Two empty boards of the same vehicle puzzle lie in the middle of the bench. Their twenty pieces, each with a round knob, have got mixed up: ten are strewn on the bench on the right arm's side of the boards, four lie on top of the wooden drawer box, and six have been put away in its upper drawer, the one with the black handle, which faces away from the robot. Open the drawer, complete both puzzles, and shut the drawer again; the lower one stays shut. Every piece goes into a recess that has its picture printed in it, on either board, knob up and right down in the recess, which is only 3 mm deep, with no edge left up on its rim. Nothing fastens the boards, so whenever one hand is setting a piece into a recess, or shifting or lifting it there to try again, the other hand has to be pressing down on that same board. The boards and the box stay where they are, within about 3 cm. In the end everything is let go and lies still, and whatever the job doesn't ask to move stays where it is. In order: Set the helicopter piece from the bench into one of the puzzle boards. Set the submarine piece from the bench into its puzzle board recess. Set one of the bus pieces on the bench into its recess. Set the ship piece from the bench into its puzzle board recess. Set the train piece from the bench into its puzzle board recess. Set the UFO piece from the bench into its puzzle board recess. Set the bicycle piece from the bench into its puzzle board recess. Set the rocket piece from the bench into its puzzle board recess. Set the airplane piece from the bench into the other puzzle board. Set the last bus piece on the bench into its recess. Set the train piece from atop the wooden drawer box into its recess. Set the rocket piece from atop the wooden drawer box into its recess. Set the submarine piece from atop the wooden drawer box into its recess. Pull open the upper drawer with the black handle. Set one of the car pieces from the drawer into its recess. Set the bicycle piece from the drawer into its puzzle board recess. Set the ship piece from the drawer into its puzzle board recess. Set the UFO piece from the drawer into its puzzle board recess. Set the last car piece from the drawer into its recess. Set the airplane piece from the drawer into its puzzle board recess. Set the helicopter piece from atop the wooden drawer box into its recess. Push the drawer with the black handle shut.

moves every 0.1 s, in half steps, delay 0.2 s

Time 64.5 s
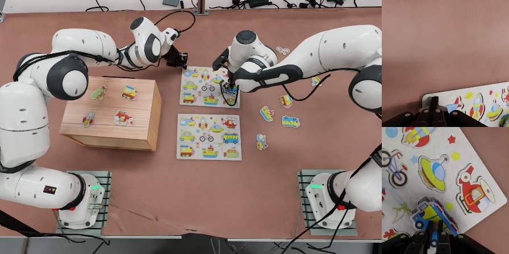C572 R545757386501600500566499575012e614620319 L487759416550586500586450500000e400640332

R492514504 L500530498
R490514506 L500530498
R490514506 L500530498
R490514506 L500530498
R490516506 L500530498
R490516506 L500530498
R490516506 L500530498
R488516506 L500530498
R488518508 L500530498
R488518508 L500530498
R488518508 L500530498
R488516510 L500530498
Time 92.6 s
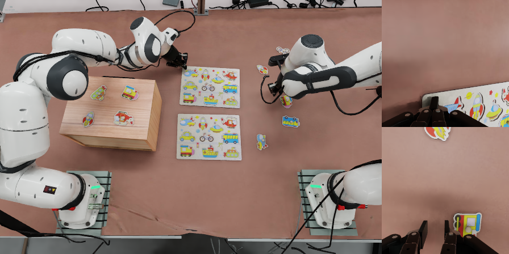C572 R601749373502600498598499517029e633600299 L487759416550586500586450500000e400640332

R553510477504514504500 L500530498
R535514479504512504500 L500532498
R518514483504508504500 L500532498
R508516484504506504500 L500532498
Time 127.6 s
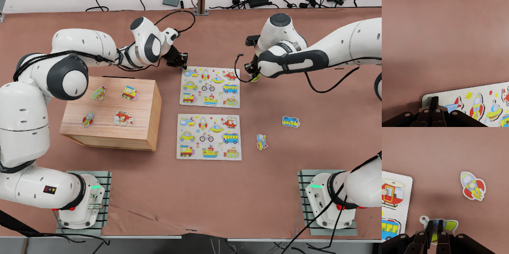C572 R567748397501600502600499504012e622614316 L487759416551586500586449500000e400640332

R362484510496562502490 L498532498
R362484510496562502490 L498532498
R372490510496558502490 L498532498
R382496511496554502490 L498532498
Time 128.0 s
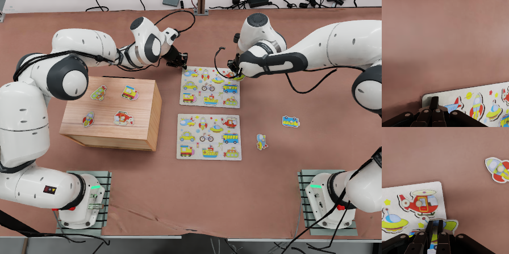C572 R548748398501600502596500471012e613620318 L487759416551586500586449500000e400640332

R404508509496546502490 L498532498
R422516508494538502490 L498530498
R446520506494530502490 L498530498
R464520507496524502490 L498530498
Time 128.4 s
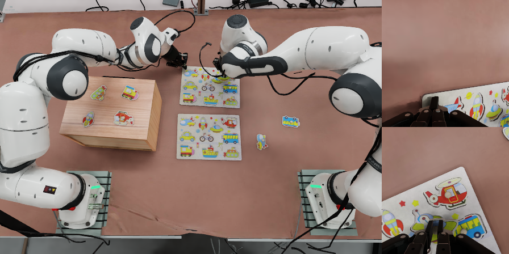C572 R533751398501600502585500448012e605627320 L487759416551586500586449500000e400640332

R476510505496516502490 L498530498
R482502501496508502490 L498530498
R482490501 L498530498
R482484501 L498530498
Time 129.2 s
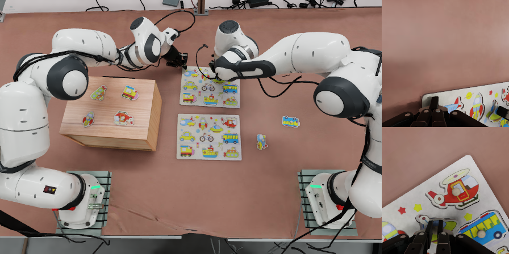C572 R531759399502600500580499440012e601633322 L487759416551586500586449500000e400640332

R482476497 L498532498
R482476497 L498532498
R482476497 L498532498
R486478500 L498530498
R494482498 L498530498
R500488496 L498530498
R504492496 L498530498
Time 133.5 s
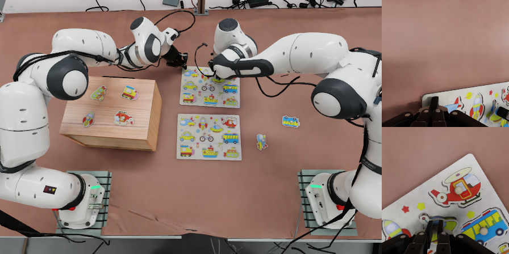C572 R530758400501600499579498439012e600634322 L487759416551586500586449500000e400640332

R494514508 L498532498
R494512508 L498532498
R494510508 L498530498
R494508508 L498530498
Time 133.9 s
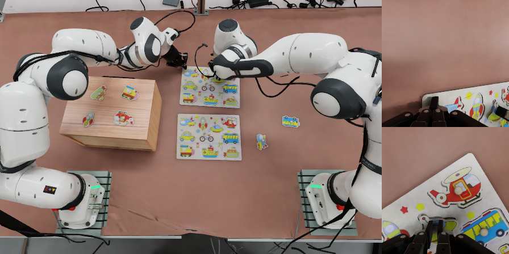C572 R530759399501600499579498439012e600635322 L487759416551586500586449500000e400640332

R494508510 L498530498
R496508508 L498530498
R496506506 L498530498
R498504504 L498532498
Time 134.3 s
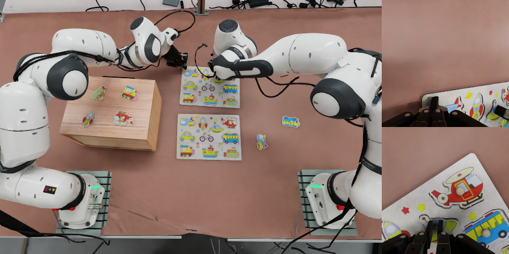C572 R529759400501600500579499439012e599635322 L487759416551586500586449500000e400640332

R496502504 L498532498
R498502504 L498532498
R498502504 L498532498
R498502504 L498532498
R498502504 L498532498
R498502504 L498530498
R498502504 L498530498
L498530498
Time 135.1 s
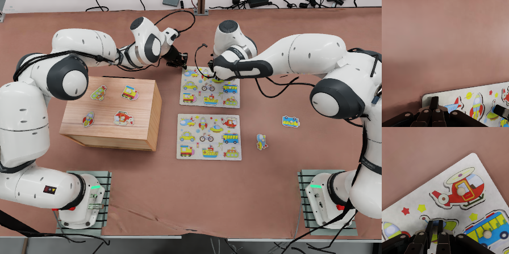C572 R529760400500600500579500439012e599635322 L487759416551586500586449500000e400640332

L498530498
R500502502500500500517 L498530498
R500502502500500500517 L498530498
R500502502500500500517 L498530498
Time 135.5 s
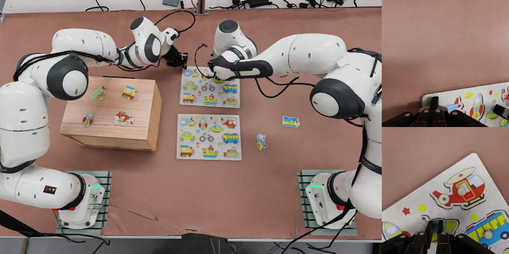C572 R529760400500600500579500439012e599635322 L487759416551586500586449500000e400640332

R498500502500500500509 L498532498
R498500502 L498532498
L498532498
L498532498
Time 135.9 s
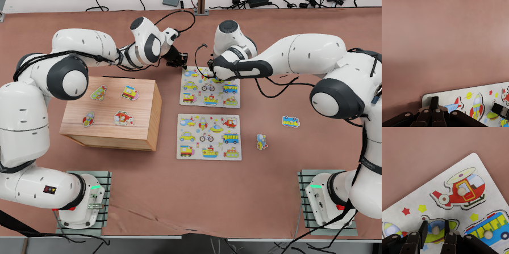C572 R529760401500600500579500439029e599635322 L487759416551586500586449500000e400640332

L498532498
L498532498
L498530498
L498530498
L498530498
L498530498
R502484500 L498530498
R502468500 L498532498
R514442504500506500500 L498532498
R528420505500512500500 L498532498
R564418516498518498500 L498532498
R597424525496526498500 L498530498
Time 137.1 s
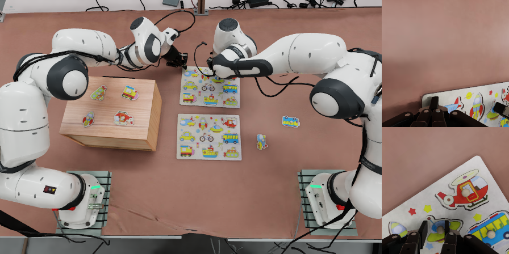C572 R528756403499600502579502438029e600634322 L487759416551586500586449500000e400640332

R623448531496530500500 L498530498
R637472532494532500500 L498530498
R639488528494532500500 L498530498
R635494526496532500500 L498530498
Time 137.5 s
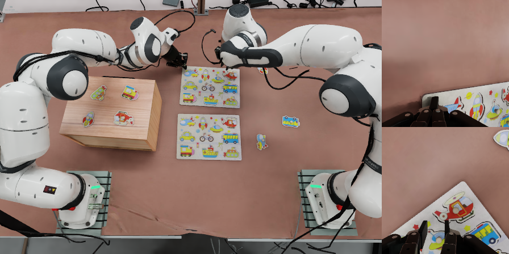C572 R539748410500600503573502432029e604630322 L487759416551586500586449500000e400640332

R627494526496530502500 L498532498
R623490527498530502500 L498532498
R621488529498530502500 L498532498
R621488531500530504500 L498532498
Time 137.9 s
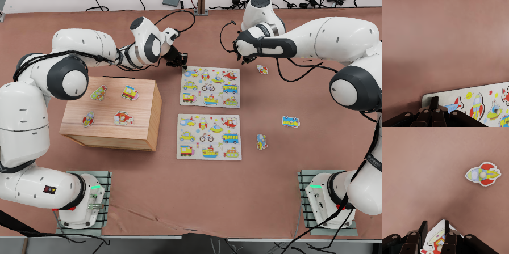C572 R561748419501600501562500421029e612628324 L487759416551586500586449500000e400640332

R621490531500530504500 L498530498
R621490531498528504500 L498530498
R619490533498528504500 L498530498
R617490535498528504500 L498530498
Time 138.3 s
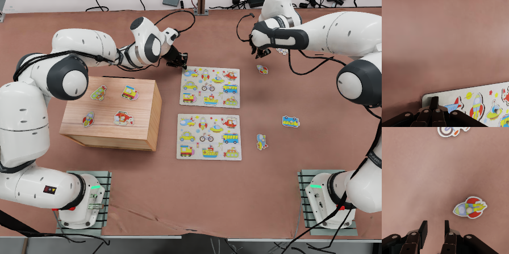C572 R580748427501600501550500414029e618627327 L487759416551586500586449500000e400640332

R615492537498528504500 L498530498
R615492543498528502500 L498532498
R605498541498524502500 L498532498
R593506539498524502500 L498532498
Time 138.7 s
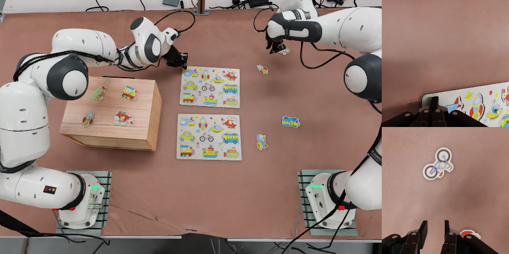C572 R599747434501600501538501408029e623628329 L487759416551586500586449500000e400640332

R573516532496520504500 L498532498
R559524526496518504500 L498532498
R541530519496514504500 L498532498
R528532513496512502500 L498532498
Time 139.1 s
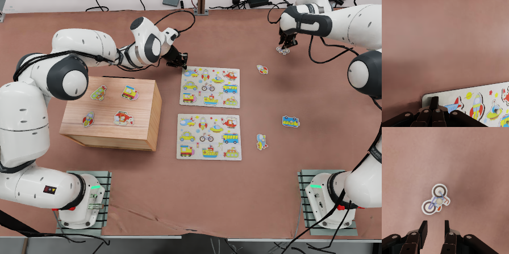C572 R611748440501600501530501405029e627630331 L487759416551586500586449500000e400640332

R514530506496510502500 L498532498
R506524502498508502500 L498530498
R502516500498508502500 L498530498
R502510500498508504500 L498530498
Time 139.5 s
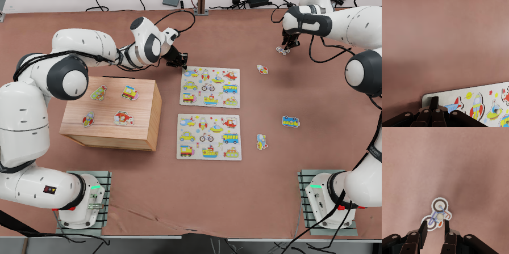C572 R616753442501600501527500404029e629634334 L487759416551586500586449500000e400640332

R502504500500508504500 L498530498
R502502500500508502500 L498530498
R504500500500506502500 L498530498
R504500500500506502500 L498530498
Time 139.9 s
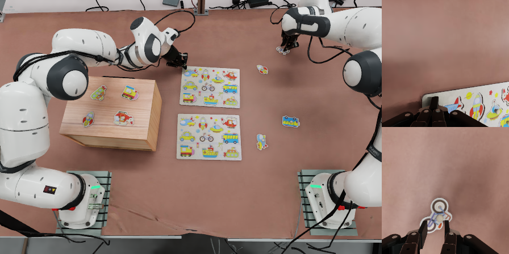C572 R615755442501600500526500404029e628635335 L487759416551586500586449500000e400640332

R504500500500506502500 L498532498
R504500500500506502500 L498532498
R504500500500506502500 L498532498
R502500500500506502500 L498532498
L498532498
L498532498
L498532498
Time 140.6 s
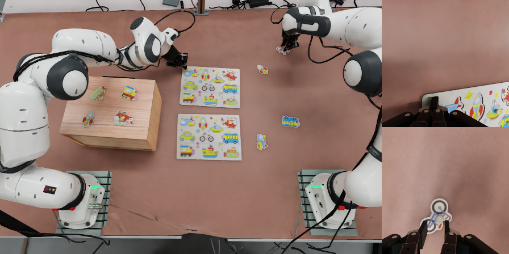C572 R616755442500600500525500403029e629635335 L487759416551586500586449500000e400640332

L498532498
L498532498
R506506498 L498532498
R512512496 L498532498
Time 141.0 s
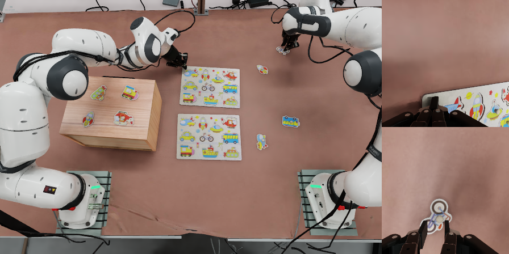C572 R616755442500600500524500403029e629635335 L487759416551586500586449500000e400640332

R514514496 L498530498
R510518496 L498530498
R506518496 L498530498
R502518496 L498530498
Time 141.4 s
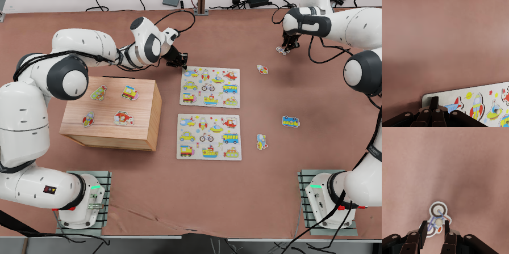C572 R617756442500600500523500403029e629636335 L487759416551586500586449500000e400640332

R500518496 L498532498
R498516498 L498532498
R498514498 L498532498
R498510498 L498532498
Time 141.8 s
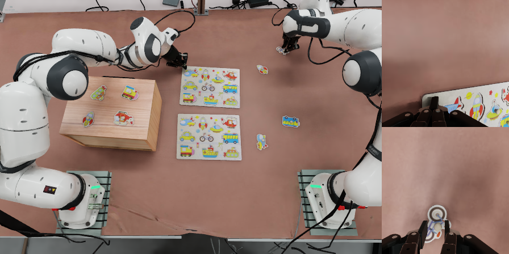C572 R618759442500600500523500403029e629637336 L487759416551586500586449500000e400640332

R498508498 L498532498
R498506500 L498532498
R498504500 L498532498
L498532498
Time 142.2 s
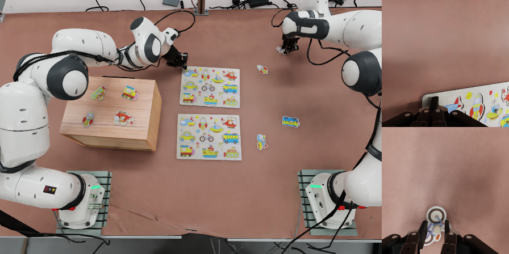C572 R618760442500600500523500403029e629637336 L487759416551586500586449500000e400640332

L498532498
L498530498
L498530498
L498532498
L498530498
L498530498
L498532498
L498532498
R502500498500500500470 L498532498
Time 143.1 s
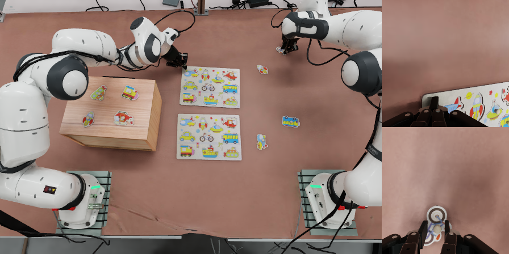C572 R617760442500600500523500403029e629638336 L487759416551586500586449500000e400640332

R502500498500500500470 L498532498
R500500498500500500471 L498532498
R500502496500500500487 L498532498
R500502496500500500487 L498532498
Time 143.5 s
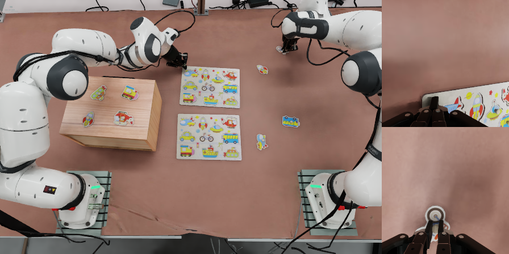C572 R617760442500600500524500403012e629638336 L487759416551586500586449500000e400640332

R500502496500500500487 L498532498
R500502496 L498532498
R500502496 L498532498
R500502496 L498532498
R500502496 L498532498
R500502496 L498532498
R500502496 L498530498
R500500496 L498530498
R500500496 L498532498
R500500496 L498532498
R500500496 L498532498
R500500496 L498532498
R500500496 L498532498
R500484496 L498532498
R500470496 L498532498
R492444492498480500490 L498532498
R484418488498460500490 L498532498
R457408471498436500490 L498532498
R437408452496420498490 L498532498
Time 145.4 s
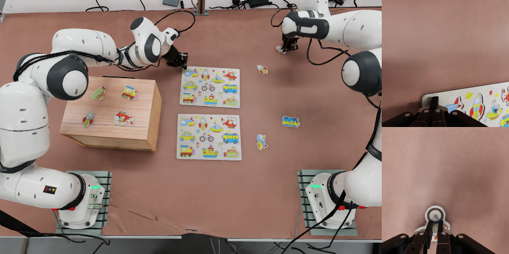C572 R617758443500600501528501404012e629636335 L487759416551586500586449500000e400640332

R420430438496410496490 L498532498
R412454429496406494490 L498532498
R410474427498406492490 L498532498
R412484429498404492490 L498532498
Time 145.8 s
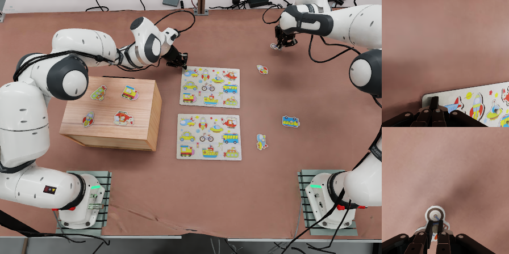C572 R602747437496600501568503427012e628630331 L487759416551586500586449500000e400640332

R414486436500404492490 L498532498
R412486441502404492490 L498532498
R413484446504406492490 L498532498
R411484447504406492490 L498532498
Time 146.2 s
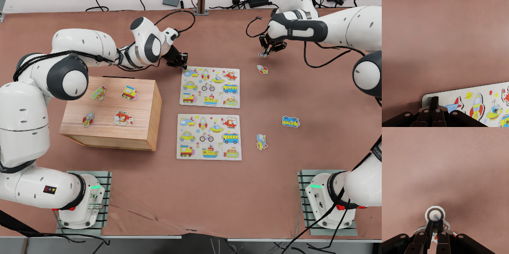C572 R586748427496600498595503469012e626626328 L487759416551586500586449500000e400640332

R411482449504406492490 L498532498
R413482452506404494490 L498532498
R413482452506404494490 L498532498
R415484454506406494490 L498532498
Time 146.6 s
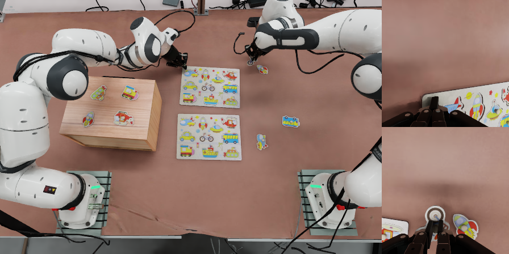C572 R571748419497600498599503512012e623625327 L487759416551586500586449500000e400640332

R413484454506406492490 L498532498
R411486455506406492490 L498532498
R411488457504406492490 L498532498
R409492459504406492490 L498532498
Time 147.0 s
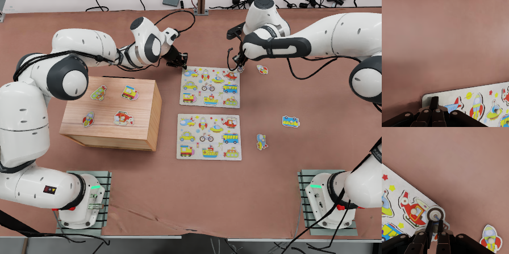C572 R554747410497600498581503559012e619625326 L487759416551586500586449500000e400640332

R411496461504406492490 L498532498
R409496467504406492490 L498532498
R405498471504406492490 L498532498
R403498475504406492490 L498532498
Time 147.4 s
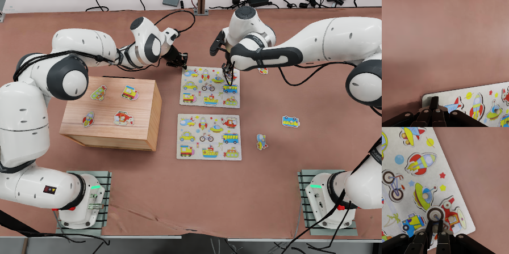C572 R536746398497600499536502593012e615626325 L487759416551586500586449500000e400640332

R410504481504414492490 L498530498
R418512488504422494490 L498532498
R438524498502436494490 L498532498
R454532507502444494490 L498530498
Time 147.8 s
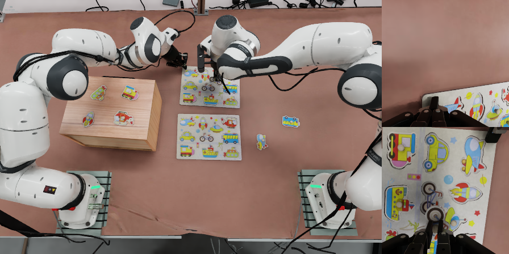C572 R521747390498600499489501599012e610630325 L487759416551586500586449500000e400640332

R476536517504458492490 L498530498
R489536524504468492490 L498532498
R497528526504482492490 L498532498
R501520528504490494490 L498532498
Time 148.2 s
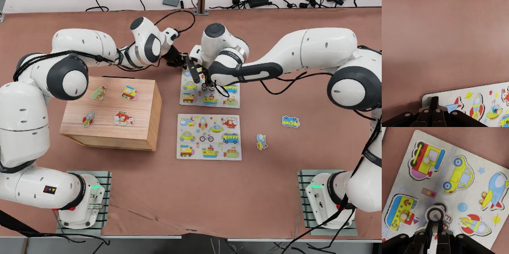C572 R515753387498600498463501593012e606635327 L487759416551586500586449500000e400640332

R501510530504496494490 L498532498
R501504530506500494490 L498532498
R501500530506500494490 L498532498
R501498528506500494490 L498530498
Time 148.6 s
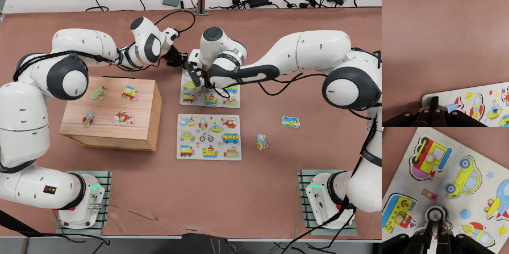C572 R515756387499600498459502591012e605638328 L487759416551586500586449500000e400640332

R501496528506500494490 L498530498
R503496526506502494490 L498530498
R503496528506502494490 L498530498
R503496522504502496490 L498530498
R503498520504502496490 L498532498
